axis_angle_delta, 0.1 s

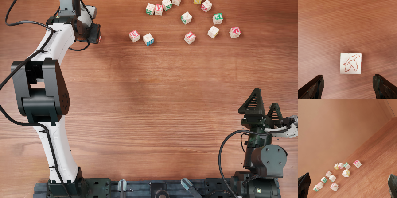R 238 -301 209, 96 -29 1, -22 -75 -63, 91. L 553 240 62, 47 -11 -88, -20 -98 1, 55. Camera 29 16 876, 31 1 -95, 0 -100 -1

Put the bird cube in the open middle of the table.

left position: 0.6 -0.5 -1.9; rotation: -0.07 -0.01 -1.00 1.1; gripper: 5.4
